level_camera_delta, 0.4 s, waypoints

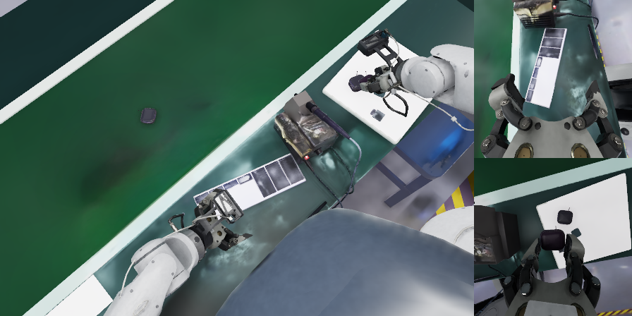R 357 880 533, -25 87 43, 86 0 51, 48. L -8 911 187, 58 57 58, 62 15 -77, 121. Camera 1017, 0 94 34, 100 0 0

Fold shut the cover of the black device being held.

R515531515499512500490 L500500500500500500499
